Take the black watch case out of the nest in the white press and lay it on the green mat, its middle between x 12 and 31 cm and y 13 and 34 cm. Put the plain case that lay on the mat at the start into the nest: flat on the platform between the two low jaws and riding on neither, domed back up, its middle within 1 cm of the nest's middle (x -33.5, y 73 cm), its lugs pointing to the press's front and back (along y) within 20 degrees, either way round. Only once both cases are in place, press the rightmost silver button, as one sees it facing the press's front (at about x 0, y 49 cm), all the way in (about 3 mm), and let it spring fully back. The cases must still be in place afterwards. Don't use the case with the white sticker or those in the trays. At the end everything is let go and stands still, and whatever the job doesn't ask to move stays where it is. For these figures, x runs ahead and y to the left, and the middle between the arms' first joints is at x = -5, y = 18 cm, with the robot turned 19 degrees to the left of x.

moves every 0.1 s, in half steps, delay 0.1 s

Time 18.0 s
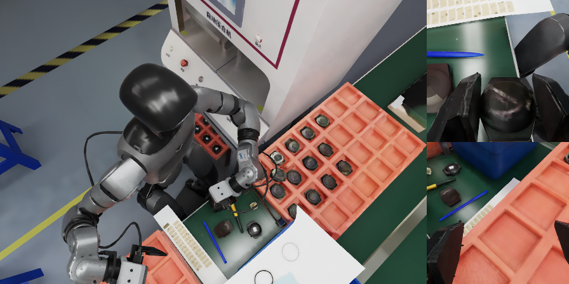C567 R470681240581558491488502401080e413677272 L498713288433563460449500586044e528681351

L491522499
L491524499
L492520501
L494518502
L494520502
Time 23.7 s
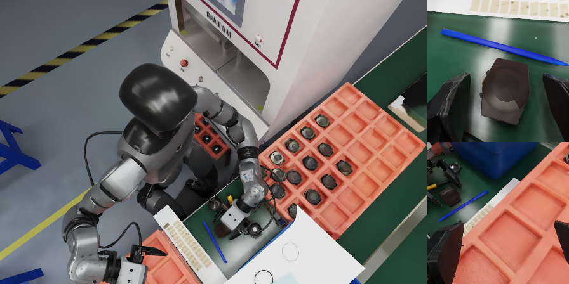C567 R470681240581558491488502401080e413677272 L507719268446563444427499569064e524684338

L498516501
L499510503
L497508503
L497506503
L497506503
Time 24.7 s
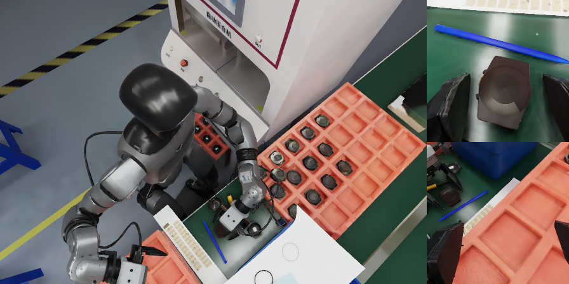C567 R470681240581558491488502401080e413677272 L507721268446563444428499569064e524685338

L500500500500500500475
L500500500500500500475
L500500500500500500487
L500500500500500500495
L500500500500500500495
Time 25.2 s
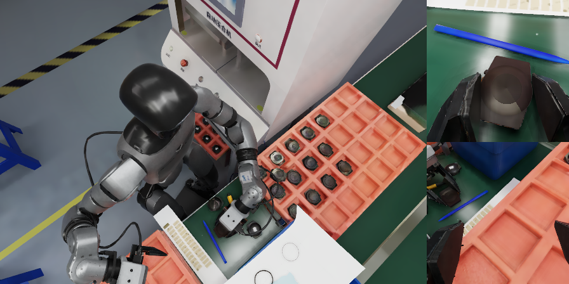C567 R470681240581558491488502401080e413677272 L506721268446563444428500569044e524684338

L502500499500500500495
L503490503500500500505
L507478506
L511460517501496502500
L516444523499492503500
L516440537494480507500
L514442548490470508500
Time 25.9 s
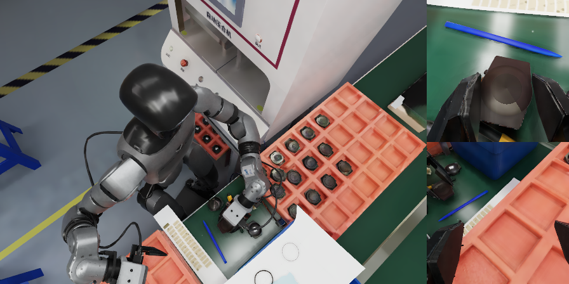C567 R470681240581558491488502401080e413677272 L510716272449564442425500566044e526683343

L515446557489462509500
L515444557486460508500
L517448556485458506500
L520450559484456504500
L520450559486456502500
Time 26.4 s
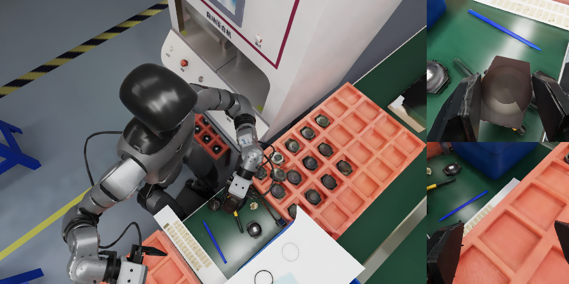C567 R470681240581558491488502401080e413677272 L513708284464558427410498543044e523684360

L523452560486456502500
L524456562485458500500
L525462563485458500500
L526466563486458497500
L526468561485458495500
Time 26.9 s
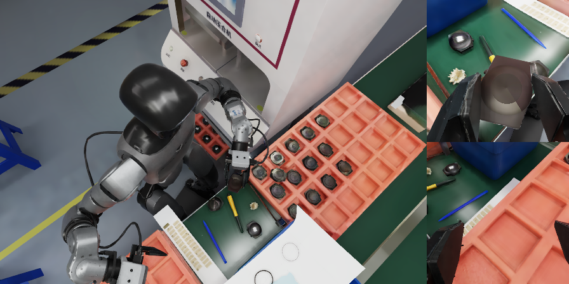C567 R470681240581558491488502401080e413677272 L518700300493549413400498507044e508684380

L526474563484456494500
L526478563484456494500e410442564
L526478561484458492500
L519472555483462490500
L518476558484460487500e402456515
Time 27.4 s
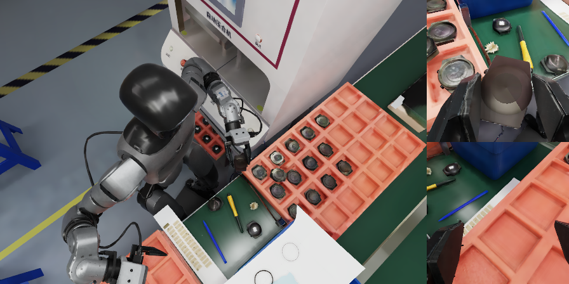C567 R470681240581558491488502401080e413677272 L523699314522544413403497474044e489677392

L515480561488462488500
L512482564489460489500
L507490569492460490500
L501496574493460494500
L496500578496460495500e428450474
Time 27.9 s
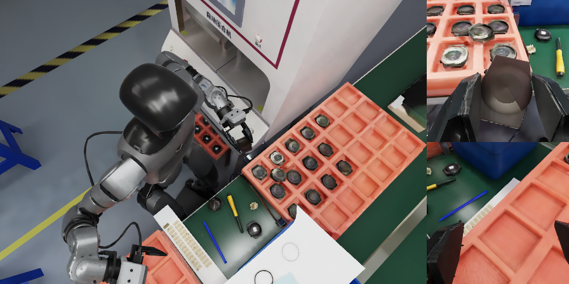C567 R470681240581558491488502401080e413677272 L527695330557532424420500440044e465668391

L490502578497460497500e439446474
L488500581497458497500
L487500583497458497500
L482502581497460499500
L478504581498462501500
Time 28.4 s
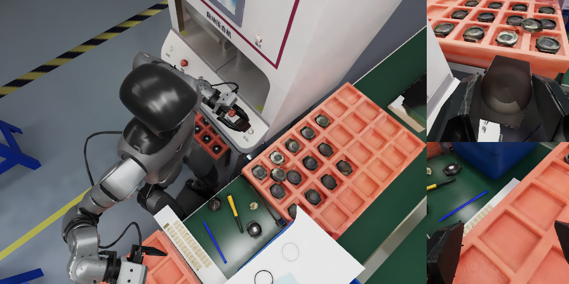C567 R470681240581558491488502401080e413677272 L527694348580527447444501417044e451660383

L476504582498460501500
L475500584499460503500
L473500585499458503500e480466474
L471498586499460503500e484468478
L470496589498458501500
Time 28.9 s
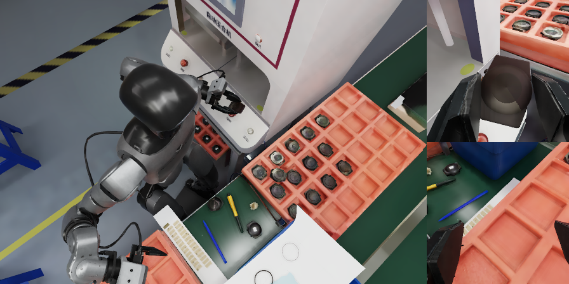C567 R470681240581558491488502401080e413677272 L523694365593524472470502404044e444655375

L468494589498456501500
L466492588499458503500
L464490589500458504500
L463490592502458504500
L460488591502458504500
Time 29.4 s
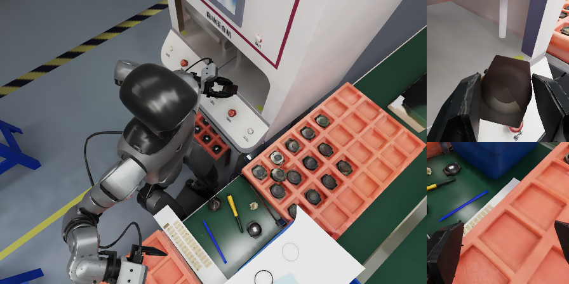C567 R470681240581558491488502401080e413677272 L518692382597522500500499400044e441652370

L459488593503458503500
L459486593503456503500
L459488593504456505500
L457488594502456506500
L457490594502456506500
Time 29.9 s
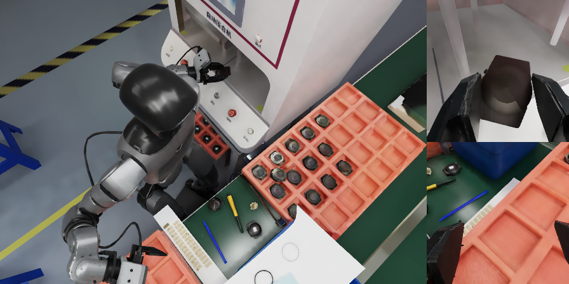C567 R470681240581558491488502401080e413677272 L513689398594521526527499404044e440651367

L458488596503456507500
L457488594505458507500
L457488594503460507500
L459488587505462507500
L466488569505470507500
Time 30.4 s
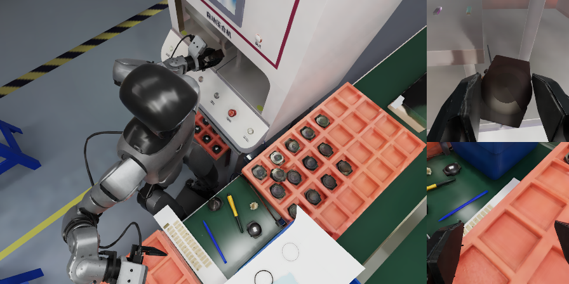C567 R470681240581558491488502401080e413677272 L507688417581521554556498417044e441650369

L470488558505474507500
L472488551505478507500
L473488548505480507500
L473488544505482507500
L476488536505486507500
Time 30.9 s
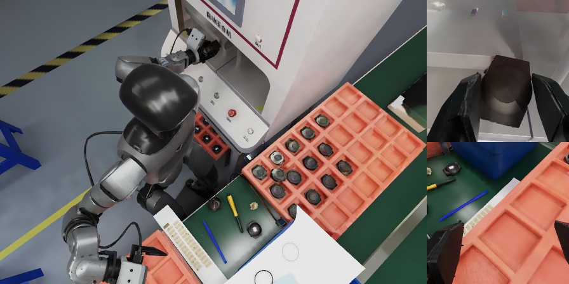C567 R470681240581558491488502401080e413677272 L504687427572522566568497427044e442650372

L476488532505488507500
L478488531507488506500
L478488531507488506500
L478486531505488507500
L478486529505488507500
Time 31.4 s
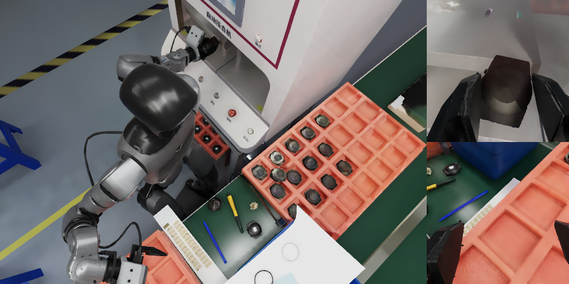C567 R470681240581558491488502401080e413677272 L503687431567522571573497432044e443651373

L481486523505492507500
L482486519508494508500
L483486516508496508500
L482486514508496508500
L484486513507496506500
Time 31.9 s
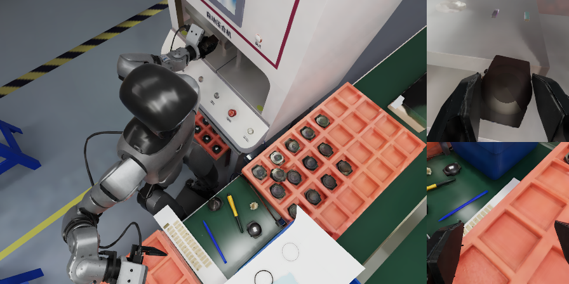C567 R470681240581558491488502401080e413677272 L502687433565523573575497434044e443650374

L489488511504498505500
L492492508
L495496504
hold
hold
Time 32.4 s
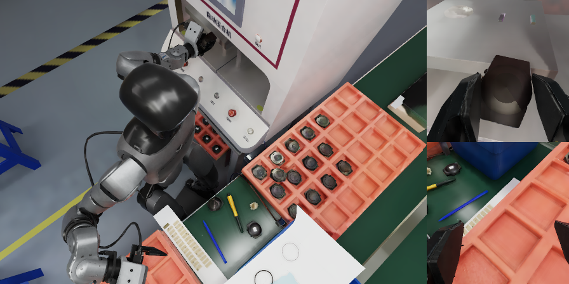C567 R470681240581558491488502401080e413677272 L501686434563522574576501435044e443649374

hold
L508500508
L517500515
L527500523
L532498530
L536498535
L534498535
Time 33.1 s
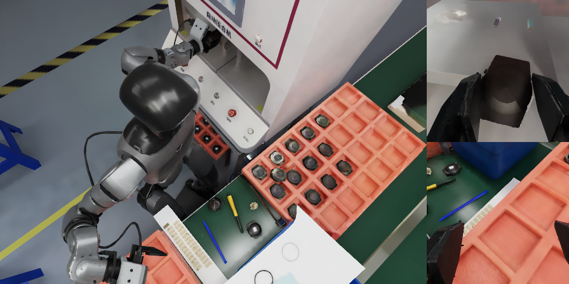C567 R470681240581558491488502401080e413677272 L506685438565523573575501434044e447649379

L534498535
L535496537
L540496538
L541496535
L539496536
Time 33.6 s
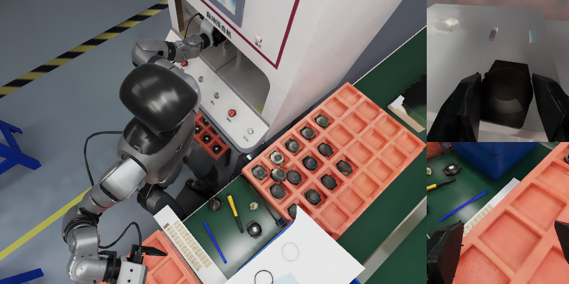C567 R470681240581558491488502401080e413677272 L515686445564523573575501434044e453651386

L535496537
L535496537
L535498537
L537498536
L534498535
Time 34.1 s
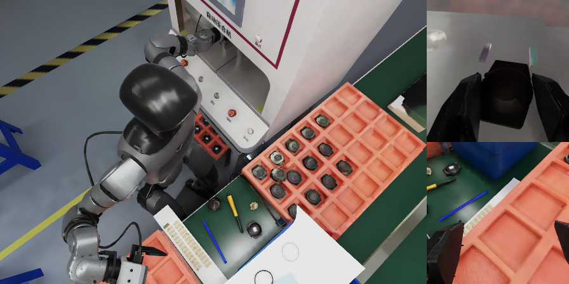C567 R470681240581558491488502401080e413677272 L524686452564523573575501434044e461654392

L522498526
L516498523
L519500518e518522506
L521498519e519522505
L518498516
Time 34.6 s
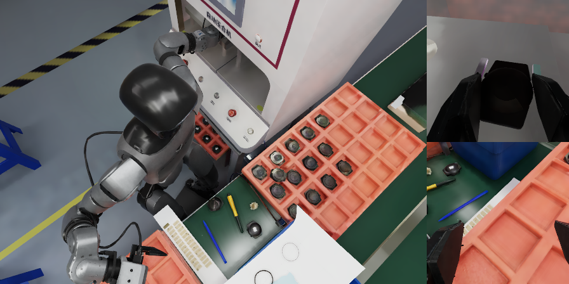C567 R470681240581558491488502401080e413677272 L530686457563523574576499435044e467656395

L511498511
L512500508
L514500507
L516502508
L516504508501500502500
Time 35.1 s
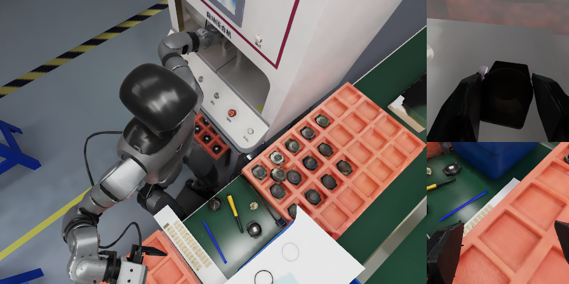C567 R470681240581558491488502401080e413677272 L532686460563523574576500435044e470658396

L514504507
L508504503
L504502500
L504502498
L504502498
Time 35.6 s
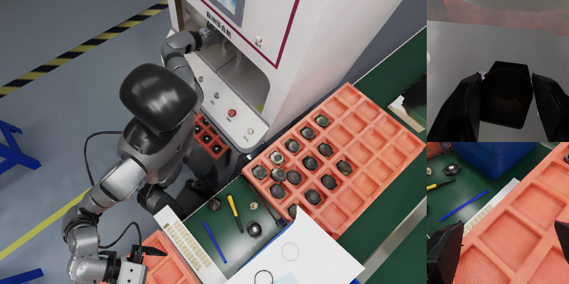C567 R470681240581558491488502401080e413677272 L533686461563523574577500436044e472659396

L506502498
L504502498
L504502498
L504502498
hold
L502502499498502501523
L502502499498502501523
L500502500498500501514
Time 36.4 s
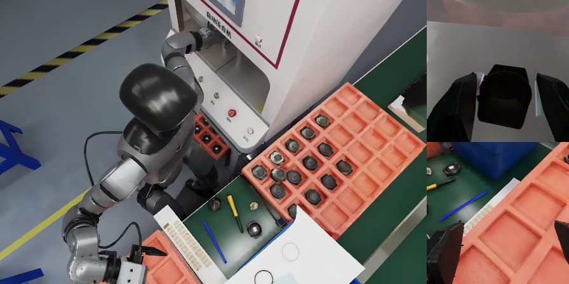C567 R470681240581558491488502401080e413677272 L534686461563523574576501435058e473659396

hold
hold
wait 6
L491496493504500498500
L483492485505500496500
L471490473507506495500
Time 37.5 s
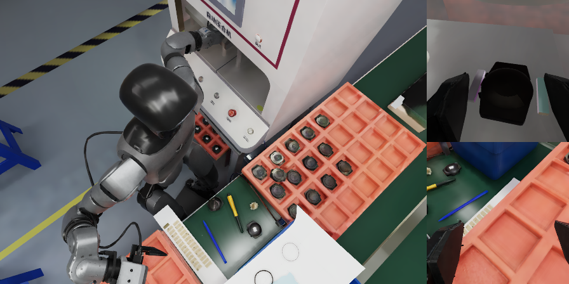C567 R470681240581558491488502401080e413677272 L533686461563524574577500436066e471658396

L464488465507510495500
L460488452505516496500
L463492442503520497500
L465492432504522498500
L472494427502524499500
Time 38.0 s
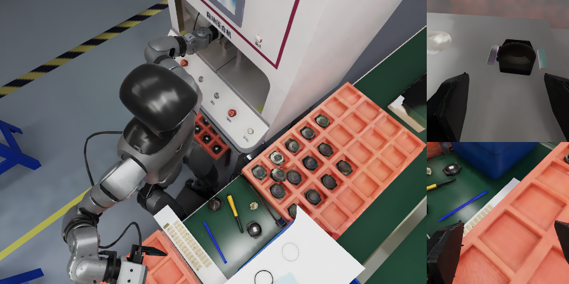C567 R470681240581558491488502401080e413677272 L522686454566522572574500433066e460657391

L479494420502526499500
L487494417502528499500
L488496414502528499500
L488496414502528499500
L491500412500528500500
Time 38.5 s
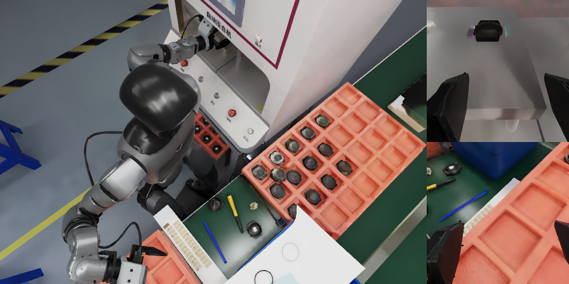C567 R470681240581558491488502401080e413677272 L514685436577522560561500421066e449653381

L496502413500528500500
L500510413498528501460
L504514412499526503460
L511520413498526505460
L515524413498526505468
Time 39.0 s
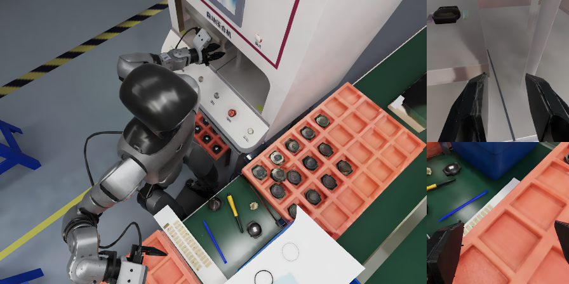C567 R470681240581558491488502401080e413677272 L512688419586525545547500411026e443651373

L520528418496526506481
L522532417496524506500
L524534418497524508500
L524534418497522508500
L523534416495522509500
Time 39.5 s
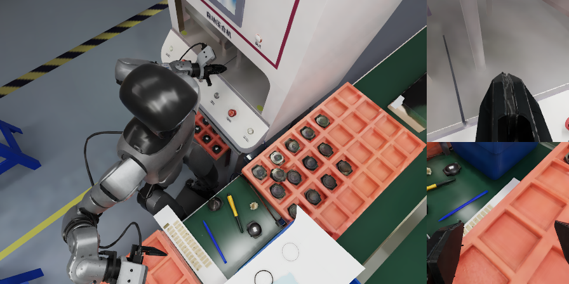C567 R470681240581558491488502401080e413677272 L515695403590531530531501405000e442652371

L523534416495522509500
L523536415495522509500
L523534415496522506500
L524534414497522508500
L524532414497524508500
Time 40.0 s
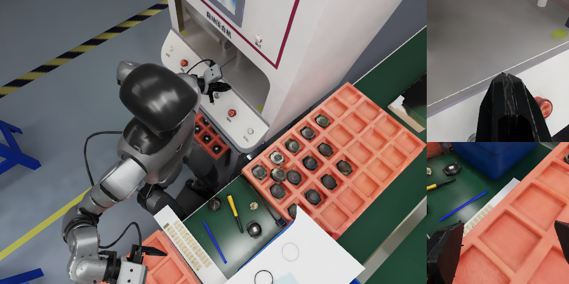C567 R470681240581558491488502401080e413677272 L519703388591539517517502401000e442655372

L524532414498524510500
L524532414499522509500
L527532415500522511500
L527530415502522510500
L529530418505520511500
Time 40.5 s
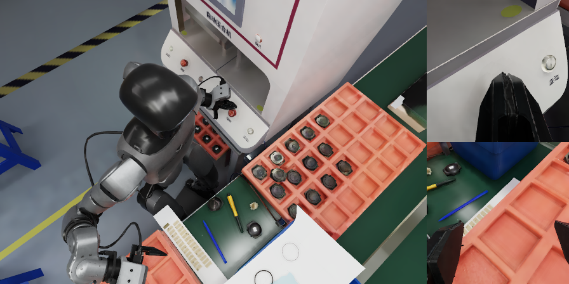C567 R470681240581558491488502401080e413677272 L524711372588547504502505400000e446662376

L526526424505518511500
L520516439504514509500
L515512448503512507500e533526523
L513510453500512506500e533524523
L513508453498512505500
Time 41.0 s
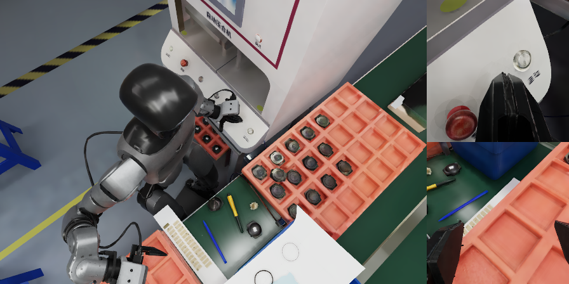C567 R470681240581558491488502401080e413677272 L529717363584554499492511401000e452670380

L509504459495508504500
L508500462494506502500
L506500463496506500500
L506498463494508500500
L508498462496508500500e525512513
